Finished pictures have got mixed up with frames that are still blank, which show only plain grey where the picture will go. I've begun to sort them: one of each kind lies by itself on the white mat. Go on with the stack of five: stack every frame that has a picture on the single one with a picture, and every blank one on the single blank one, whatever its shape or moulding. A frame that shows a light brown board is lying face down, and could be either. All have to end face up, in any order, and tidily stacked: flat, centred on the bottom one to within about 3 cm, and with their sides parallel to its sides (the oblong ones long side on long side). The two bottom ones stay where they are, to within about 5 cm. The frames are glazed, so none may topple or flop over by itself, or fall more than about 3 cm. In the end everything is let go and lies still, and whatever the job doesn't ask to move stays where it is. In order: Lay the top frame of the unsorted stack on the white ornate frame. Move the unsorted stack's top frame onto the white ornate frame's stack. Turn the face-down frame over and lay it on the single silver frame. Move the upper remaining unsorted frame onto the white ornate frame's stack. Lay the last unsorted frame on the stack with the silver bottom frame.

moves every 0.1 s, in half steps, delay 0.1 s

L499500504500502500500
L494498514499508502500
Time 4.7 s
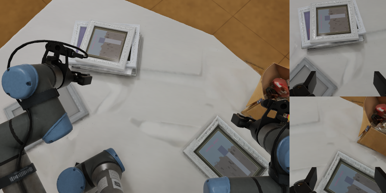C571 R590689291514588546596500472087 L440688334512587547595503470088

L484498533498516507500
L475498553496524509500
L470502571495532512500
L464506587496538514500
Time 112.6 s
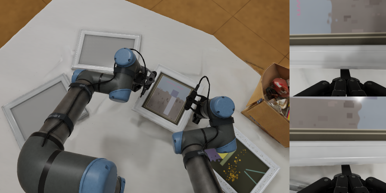C571 R562764316492598520547486587000 L499764350521598503452513413001

R514494477 L531498477
R514496477 L530498475
R514498477502502501500 L528498475501502498499
R514498477 L529496477501504498499
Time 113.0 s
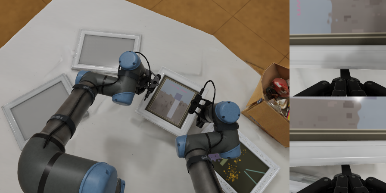C571 R566764311491598520549486586000 L503765347522598503451513414001

R514496477 L529496477
R517496479501502502500 L531496477
R514496477 L531498477499504498499
R514498477501504502500 L531498477
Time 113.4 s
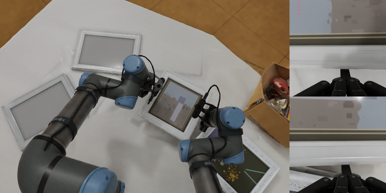C571 R569764307492598520550486585000 L508764343522598503450514415001

R514496477 L530498475
R516498477 L530498475499504498499
R515496479 L528498475
R514498477502502501500 L529498477
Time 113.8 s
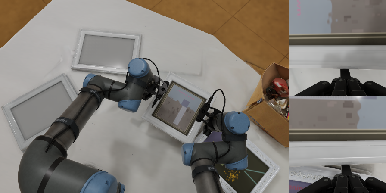C571 R573764303492598520552486584000 L512765340522598502448514416001

R514498477 L531498477499504498499
R516498477502504501500 L533498476
R517496479 L531498477
R514496477 L531498477499504498499
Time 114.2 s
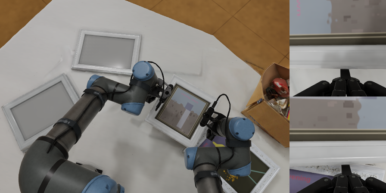C571 R577764298493598521553486583000 L517765336522598502447514417001

R514496477501502502500 L530498475
R514498477 L530498475
R515498479 L529498477499504498499
R513498478502502501500 L529500477
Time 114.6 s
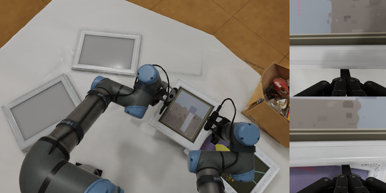C571 R581764293493598521555486583000 L521764332522597501445514417001

R514498477 L529500477
R516498477501504502500 L533498476499504498499
R516498477 L533498476
R514498477 L531498477
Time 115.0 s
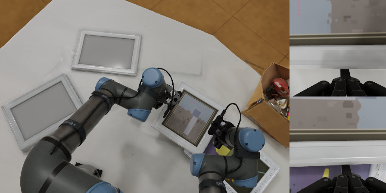C571 R585764288494598520557487581000 L526765329522597501443514419001

R514498477502502501500 L531498477500502500499
R514498477 L531498477500504500499
R513498478 L529498477
R515498479503502503500 L528500475499504498499
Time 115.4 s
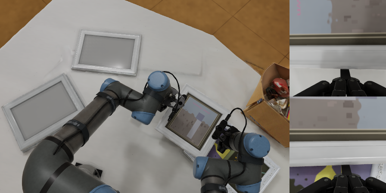C571 R588764284494598521557486581000 L530765325522598500442513419001

R515498479 L529498477
R517498479 L531498477499504498499
R515496479501502502500 L531498477
R514498477 L531498477499504498500
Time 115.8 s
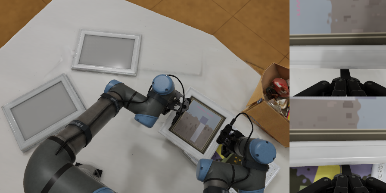C571 R592764280494597522559486580000 L534765322522598500441513420001

R514498477501504502500 L531498477
R516498477 L533498476501506498500
R515498479 L531498477
R513498480502502501500 L529498477
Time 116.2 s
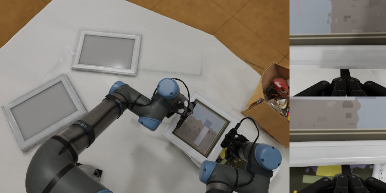C571 R596764275494598521560487579000 L539765318522598500439514422001

R513500480 L529496477499502498499
R514500477 L531498477
R516498477502502501500 L531498477499504498499
R514498477 L531498477
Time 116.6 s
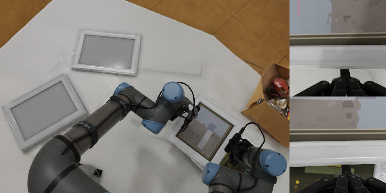C571 R599765271495598521561486578000 L543765315522598500439514422001

R516498477 L531496477499506498499
R515500479501502502500 L531498477
R514500477 L530498475
R515498479 L530498475499504498500
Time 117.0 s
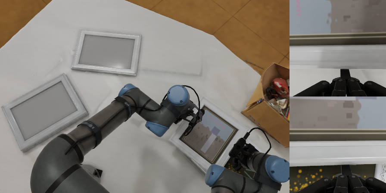C571 R603765266495598521563486577000 L547765311522598499437514423001

R517498479502502501500 L532496474
R517498479 L533498476
R517498479502504501500 L531498477499504498500
R515498479 L531498477
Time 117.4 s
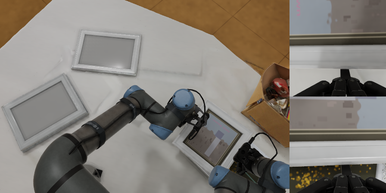C571 R607765262495598522564486576000 L552766308522598499436514424001

R515498479 L530496475
R515498479501502502500 L530498475499504498499
R515498479 L531498477
R517498481502504501500 L531498477
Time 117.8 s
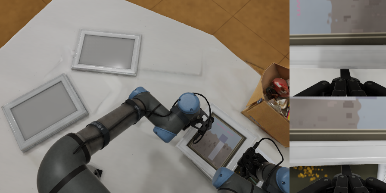C571 R610765257496598521565487575000 L556766304522597499435514426001

R517498479 L532496474499504498499
R517498481 L530496475
R517498479502502501500 L530496475
R517498481 L530498475500504500499
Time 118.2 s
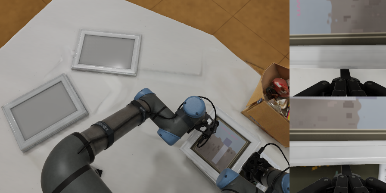C571 R614765253496598522566486573000 L561766300522597498433514427001

R517498479 L532498474
R516498481501502502500 L531498477
R516498481 L528498475499504498500
R516498481502504501500 L530496475
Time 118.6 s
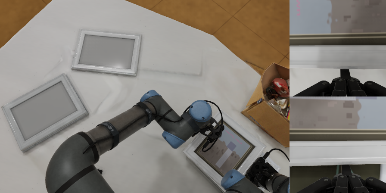C571 R618765248496598521568487572000 L566766297522598498432514428001

R517500479 L532498472
R517498481 L532496474499504498500
R517500481502502501500 L532498474
R517498481 L532496474
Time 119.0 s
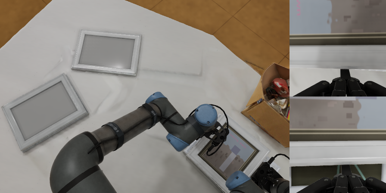C571 R622766243497598522569486571000 L570766293522598498431514429001

R517500479502504501500 L532498472499504498499
R516498483 L528496475
R515506486 L525506478
R513512488502502499500 L524512481
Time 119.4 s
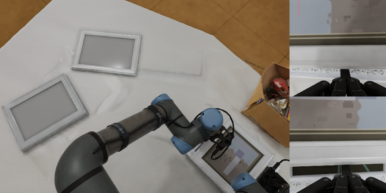C571 R625766239497597522570486570000 L575766290522598497430514430001

R511518489 L524516481499504498499
R504518493 L517512487
R501516496 L512512490
R496512501 L507510494
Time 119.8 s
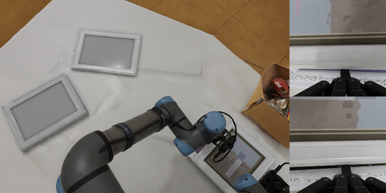C571 R627769237498597522571486569000 L578769288522598497429514431001

R497512503 L504512493
R497510503 L503510495
R498510501 L501508498500500500500
R503492495500500500500 L497490503
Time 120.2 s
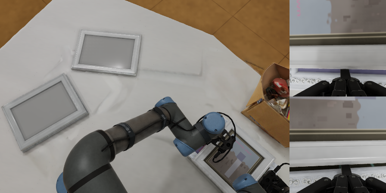C571 R628771236498597522571486569000 L578771287522598497429514431001

R508476492 L492476508
R505450495 L485450514
R498438501498500501500 L483434519498500501499
R474428520497500503500 L457422539497500503500
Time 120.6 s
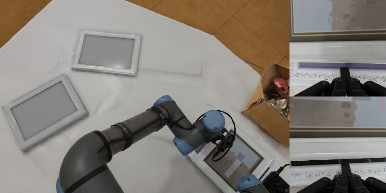C571 R628766235498598522571486569000 L576767289521598497429513431001

R456428535493500506500 L436424559495500505500
R440430546494500508500 L418426573493500506499
R440430546492500508500 L418428573493500506499
R440432546494500508500 L417428573493500506500
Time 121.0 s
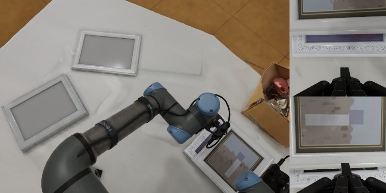C571 R619752242493598517572493570000 L562753300517598492428507431001

R441432548493500506500 L417428573494500508500
R461458530 L448452546495500505500
R483482513 L479476520
hold
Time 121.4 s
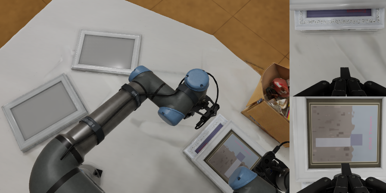C571 R611743248490598515572497570000 L552744309513598489428502431001

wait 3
R481478514497500503500 L473476522498500501499
R462456529495500505500 L446456544497500503499
R466460528495500505500 L453460540
R485482513 L480482518
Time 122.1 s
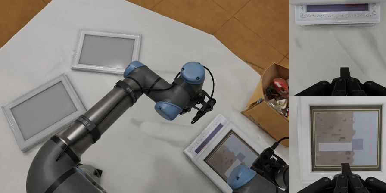C571 R608739251488599513572500570000 L547739314512598488428501431001

hold
hold
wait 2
L496502516500498500500
L481506557499492502500
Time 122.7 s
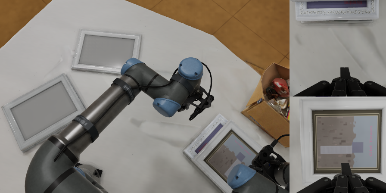C571 R607738252487598512572501570000 L545738315512598488428500431001

L455514621499486502499
L422524682497478503499
L380534726497472503499
L335542756495468504499
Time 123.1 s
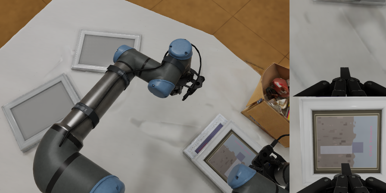C571 R607738252487598512572501570000 L536740338512599488435499424001

L379532669497478503500
L347538673494476502499
L297550687494472502500
L314544668496474501500
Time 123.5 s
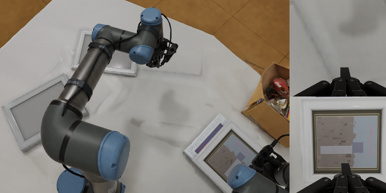C571 R607738252487598512572501570000 L509747374513598488449496414001

L295550644496476501499
L250558640494472500499
L275550623494476500500
L274554590496476499499
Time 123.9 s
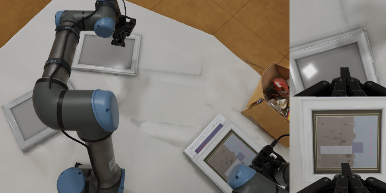C571 R607738252487598512572501570000 L467756404515598487465493407001

L254560572496474499499
L280552561496478499500
L308548535496482499499
L317548520498484499499
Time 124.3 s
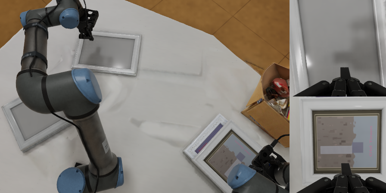C571 R607738252487598512572501570000 L428764416517598487478491403001

L285554518497478497499
L368536503497488497500
L442518502498494499499
L487508499
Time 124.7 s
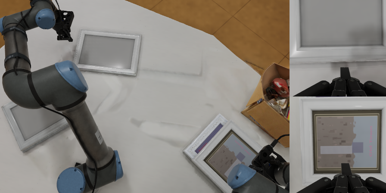C571 R607738252487598512572501570000 L398771418519597487487490401001

L500506500
L502504499
L502504499
L502504499
L500504500
hold
